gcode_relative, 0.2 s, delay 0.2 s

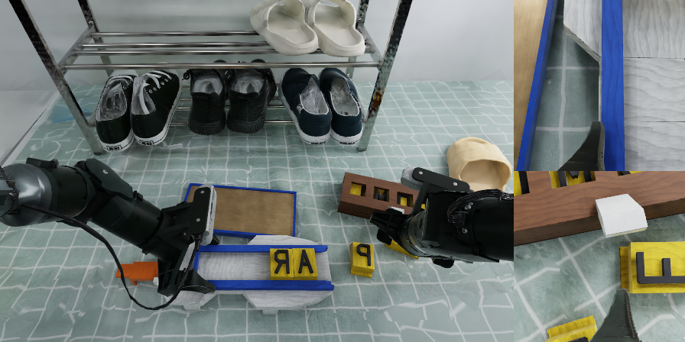R 287 -224 60, 44 -25 -86, -48 -87 1, 59. L 247 112 59, 1 -56 -83, -100 2 -2, 74. Camera 2 35 527, 69 0 -72, -1 -100 0

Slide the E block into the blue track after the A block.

T1 G91 G1 X9.9 Y-6.3 Z-6.5 A-0.1 B0.0 C0.3 S66.3
T2 G91 G1 X0.0 Y0.0 Z0.0 A0.0 B0.0 C0.0 S50.5
